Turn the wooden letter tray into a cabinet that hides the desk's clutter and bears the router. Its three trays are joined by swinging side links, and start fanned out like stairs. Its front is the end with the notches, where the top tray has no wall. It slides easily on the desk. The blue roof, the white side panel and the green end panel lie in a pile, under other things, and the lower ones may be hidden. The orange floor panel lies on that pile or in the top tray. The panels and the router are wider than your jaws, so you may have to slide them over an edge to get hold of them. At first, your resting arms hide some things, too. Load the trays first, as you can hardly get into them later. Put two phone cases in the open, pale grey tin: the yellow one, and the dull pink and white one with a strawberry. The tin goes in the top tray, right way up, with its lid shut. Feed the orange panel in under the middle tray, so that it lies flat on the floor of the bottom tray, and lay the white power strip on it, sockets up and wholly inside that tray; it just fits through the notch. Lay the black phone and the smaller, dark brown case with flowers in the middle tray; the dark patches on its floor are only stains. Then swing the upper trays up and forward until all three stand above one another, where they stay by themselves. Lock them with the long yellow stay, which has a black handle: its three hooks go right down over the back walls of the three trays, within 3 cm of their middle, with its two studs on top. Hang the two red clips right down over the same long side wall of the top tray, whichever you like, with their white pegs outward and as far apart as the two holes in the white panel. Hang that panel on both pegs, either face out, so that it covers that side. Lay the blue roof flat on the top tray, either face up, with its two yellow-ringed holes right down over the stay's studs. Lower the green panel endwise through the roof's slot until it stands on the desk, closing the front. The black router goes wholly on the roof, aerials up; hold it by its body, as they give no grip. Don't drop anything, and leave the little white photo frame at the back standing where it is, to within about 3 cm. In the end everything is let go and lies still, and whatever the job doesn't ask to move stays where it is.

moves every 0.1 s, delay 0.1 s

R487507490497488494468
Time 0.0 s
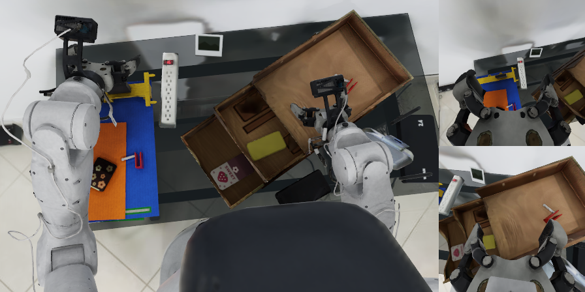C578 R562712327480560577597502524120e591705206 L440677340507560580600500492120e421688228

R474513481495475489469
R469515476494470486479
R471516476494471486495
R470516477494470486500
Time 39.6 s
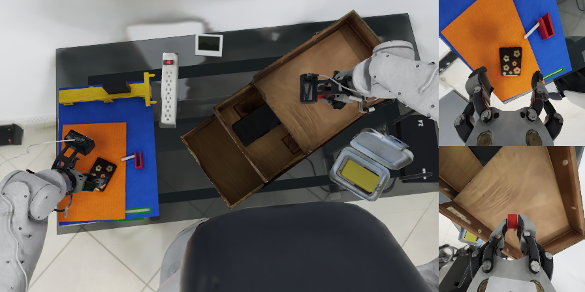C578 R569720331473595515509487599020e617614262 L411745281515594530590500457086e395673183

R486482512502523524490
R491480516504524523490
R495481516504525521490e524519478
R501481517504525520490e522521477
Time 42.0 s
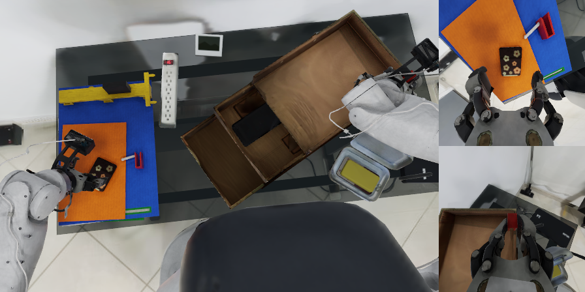C578 R625709339566555551559503419020e627634258 L411745281515594530590500457086e395673183

R501506498e496496504
Re497495503
hold
hold
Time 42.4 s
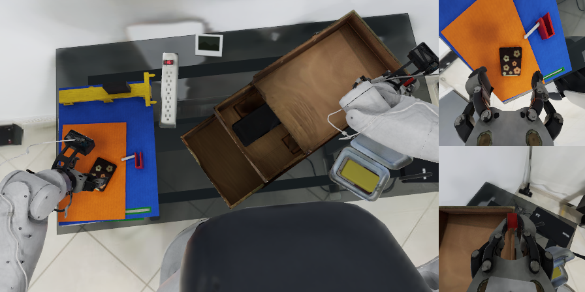C578 R625712338567555550559502419020e625634259 L411745281515594530590500457086e395673183

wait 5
R501504499498500498490
R502508498495500497490
R501511498496500497490
R500513498e488492512
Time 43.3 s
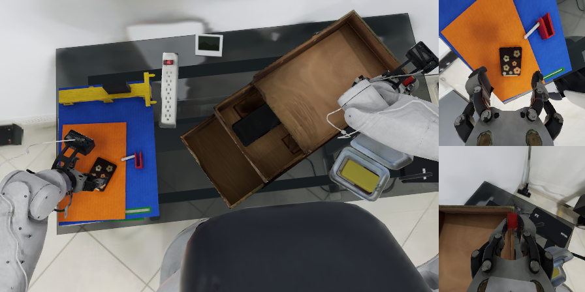C578 R626713338568555548558498419020e624633261 L411745281515594530590500457086e395673183

R500514499e486490513
R501513498
R499516497
R498520496
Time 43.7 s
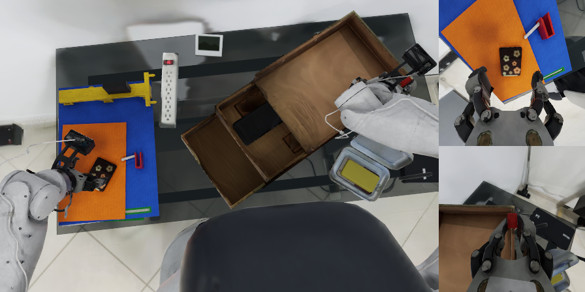C578 R626717339569553548558498419020e620631265 L411745281515594530590500457086e395673183

R498523495e485498512
R498524494497500502490e484496513
R499515494497500501490
R500507496
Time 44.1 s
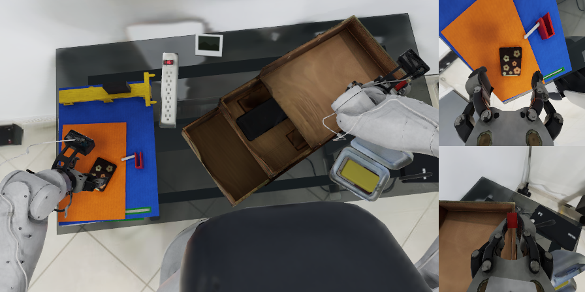C578 R626723339569554548558498419020e616631268 L411745281515594530590500457086e395673183

R499505496
R499505496
R499505496
R499505496
R499505496
R499505496
R499505495498500500517
R498505495498500500517
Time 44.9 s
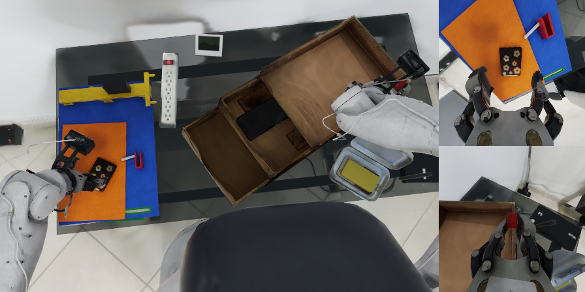C578 R626723339569554548558498419020e615631268 L411745281515594530590500457086e395673183

R498505495499500500514
R499502498e496496503
R499501498e496496503
R500500500
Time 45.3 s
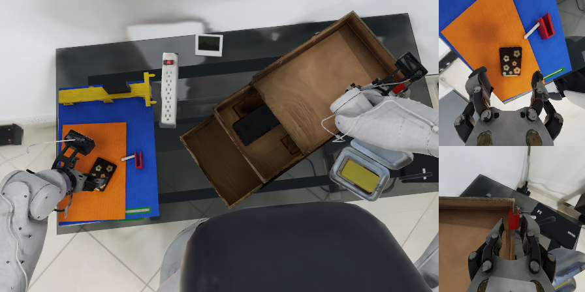C578 R626725337569555547558497419035e614631269 L411745281515594530590500457086e395673183

hold
hold
hold
L500515502
L501529504
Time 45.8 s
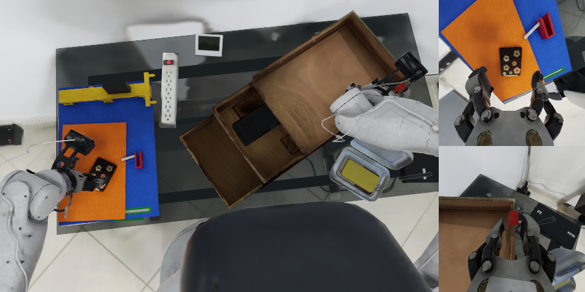C578 R626725338569555547558497419035e614631269 L410746282514594530590500457086e396673184

L503536503500499500500
L504534504
L504528503
L503523503
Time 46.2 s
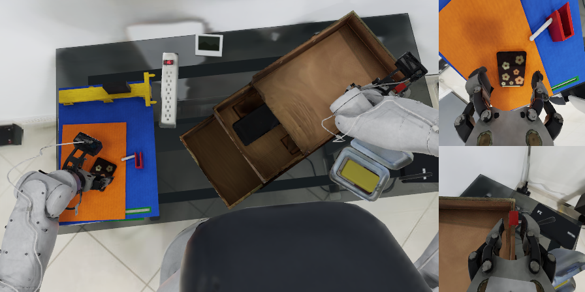C578 R626725338569555547558497419035e614631269 L411758283514594531591501458086e399678186

L501512502
L501504501
hold
hold
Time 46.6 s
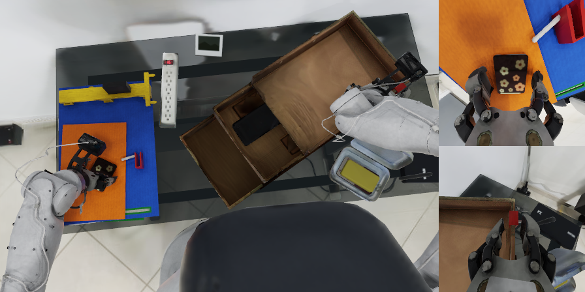C578 R626725338569555547558497419035e614631269 L412763284514594531591500458086e401680187

hold
L500502499
L500503500
L500503500
L500503500
L500503500
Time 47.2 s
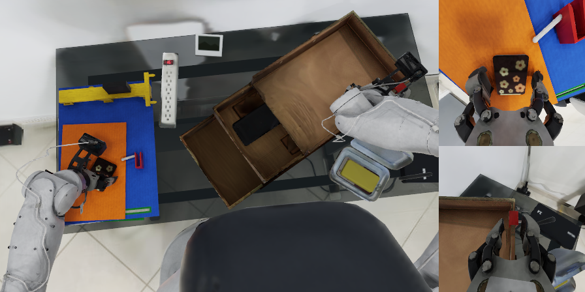C578 R626725338569555547558497419035e614631269 L412764284514594531591500458086e401680187

L500503500
L500503500
L500503500
L500504499
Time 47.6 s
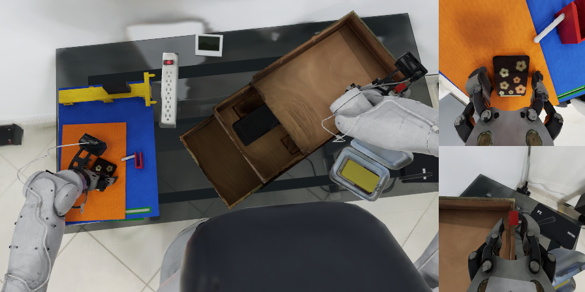C578 R626725338569555547558497419035e614631269 L412765285514594531591501458086e401681188

L500500500
L500500500
hold
hold
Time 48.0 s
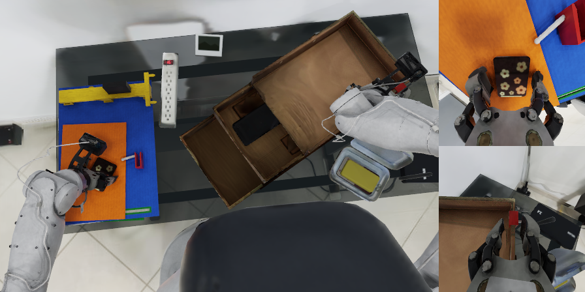C578 R626725338569555547558497419035e614631269 L411765285514594531591501458086e401681188

L500499499500500500460
L500497499500500500460
L500498498500500500460
L499500498500500500460
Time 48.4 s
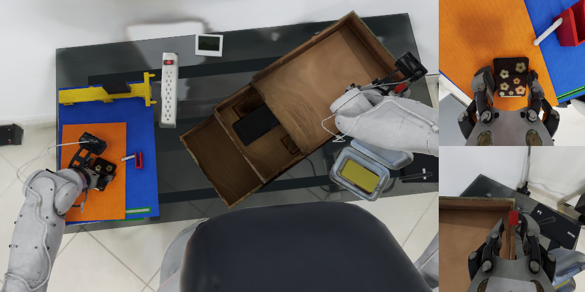C578 R626725338569555547558497419035e614631269 L412764285514594532591501458069e401681188

L499500499500500500460
L499499499500500500460
hold
hold
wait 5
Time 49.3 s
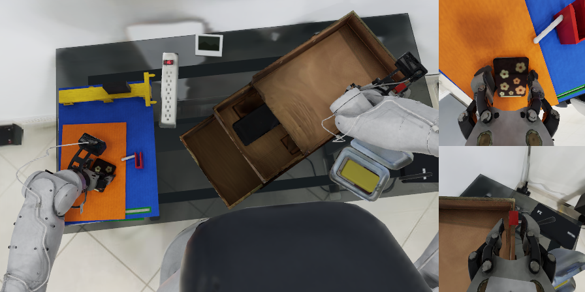C578 R626725338569555547558497419035e614630269 L412764285514594531591500458069e401680187

R495486497 L500492501
R490473494 L500484501
R485469491498497501500 L504471501
R483472489496494501500e500467493 L509463501
R481486481491486499500e499466492 L531470504501504501490
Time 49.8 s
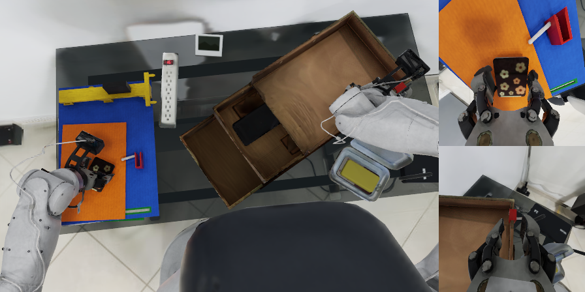C578 R621716334568556547560495420035e616625266 L413756284514594531591500458069e400679187

R479496476486478497500 L551481506501507501490
R479507465482475498500 L569487507500509499490
R479510462481474499500 L572487508500509499490
R479513458481474498500e492467492 L573487509501509499490
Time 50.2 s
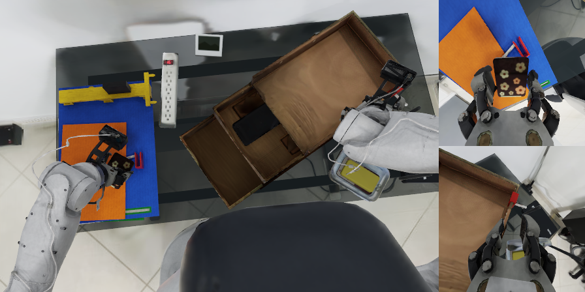C578 R613716324553565554581478446035e617614262 L432749286516594529587501451069e402682191

R481513456481474498500e476460500 L574487509501509499490e516514531
R484513454481472496500 L574487509501509499490e516511536
R486515453481473496500 L572486509501509500490
R487518452480473497500e465477509 L573486508501509499490
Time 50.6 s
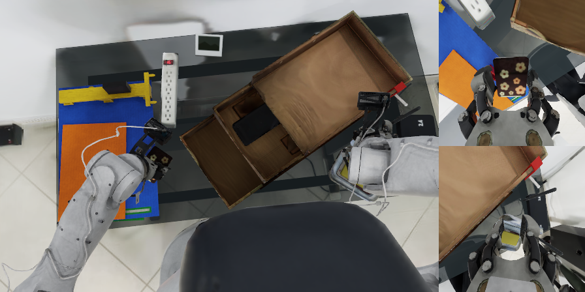C578 R604723306534578552594466489035e611602261 L460744290519594527581501441069e409688203

R488518453480473497500e462482512 L574486508501509499490
R493518453481473496500 L572488507500509500490e528502546
R494520454481473496500 L572488507500509499490e527496549
R498521456480473496500 L569488509501509501490
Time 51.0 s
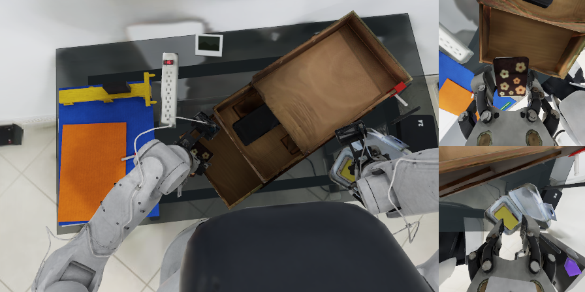C578 R599731288519590540587466535035e597596265 L489739293524594525573500432069e422692218

R499520459480473497500 L571488508501509501490
R503519464481474496500 L572488507500509500490e543489543
R506519469482475496500 L570489507500508500490e542483543
R506523481488483498500e490522514 L567489510502508501490
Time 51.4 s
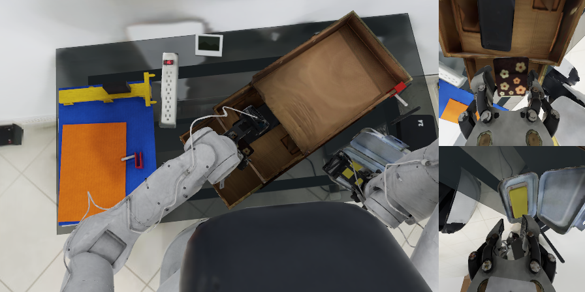C578 R598739272511597519564478573035e585599271 L517735295526594522565499424069e438690235

R506526492494492499500e503526513 L568489508501508500490
R502517497498498500500 L547503505500506500490
R499506499 L526517504500503501490e516487514
L508517501e502491510
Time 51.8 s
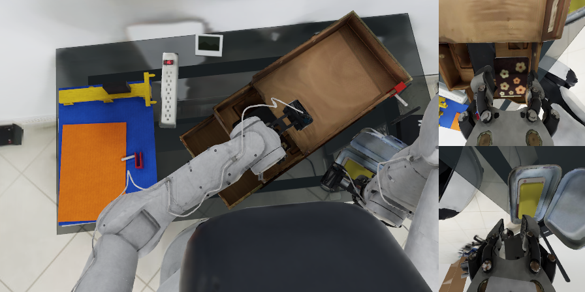C578 R600746269512599512555484582035e583606275 L540734298529594520558499418069e454685245

L501505503
L501499502
hold
hold
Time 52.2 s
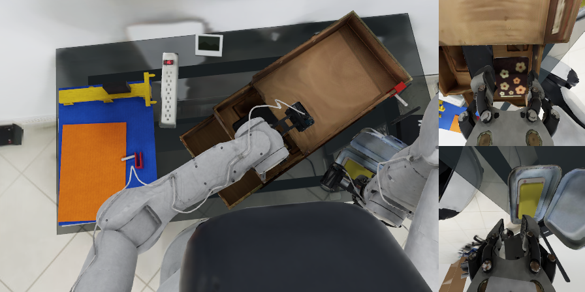C578 R600746269511599512555484582035e583606275 L541737299528594520557500418069e454683246

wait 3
L500514500
L501528500
L499534498
L499530497
L499522498e498500500
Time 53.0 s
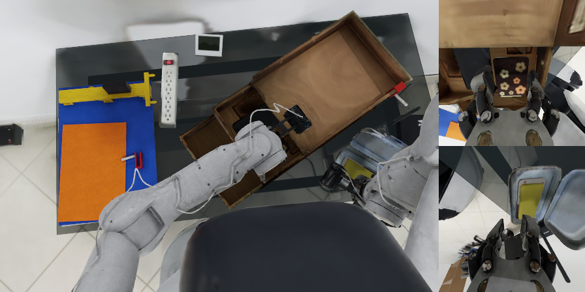C578 R600747269511599512555484582035e583606275 L541746299528594520557501418069e455684245

L499517498e498499502
L497509501
L497504501
hold
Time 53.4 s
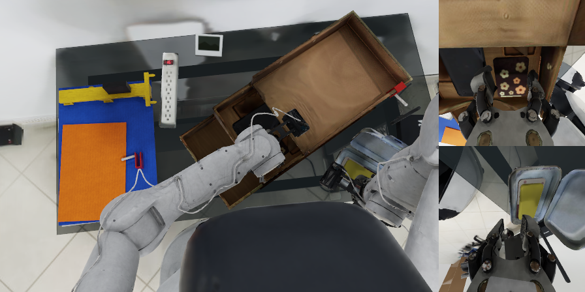C578 R600747269511599512555484582035e583606275 L542751299528594520557500418069e455684245

hold
L499500500501500500514
L499499500501500500506
hold
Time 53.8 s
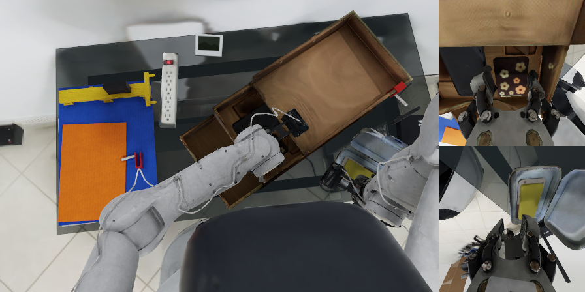C578 R600747269511599512555484582035e583606275 L541751299528594520557501418072e455684245

hold
hold
hold
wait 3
R500511501500500500486
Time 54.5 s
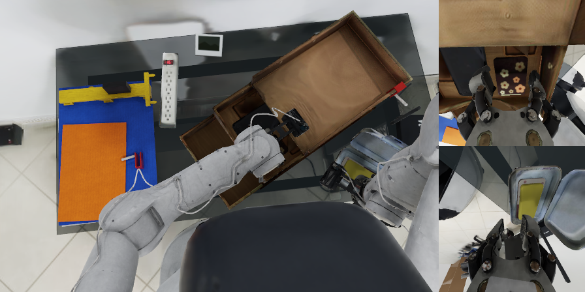C578 R600747269511599512555484582035e583607276 L541751299528594521557501418074e455684245

R500523502500500500486
R500528501500500500491
R500528500
R500525500
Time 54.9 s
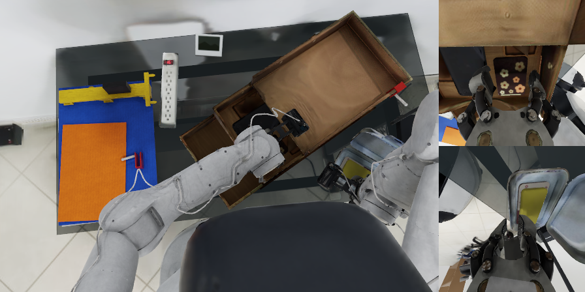C578 R600756270512598513555483582022e585616278 L541751299528594521557501418074e455684245

R500522499
R501517499
R500513499
R500507500
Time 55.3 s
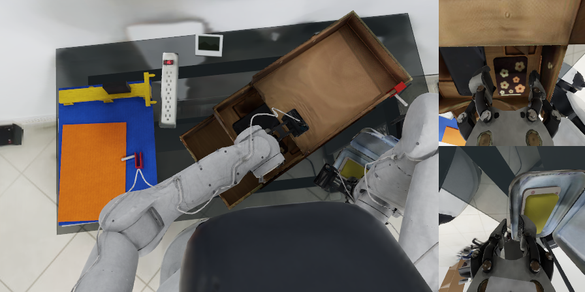C578 R600762270512599513555483582022e586622280 L541751299528594521557501418074e455684245

R500502500e505501499
Re505499499
hold
hold
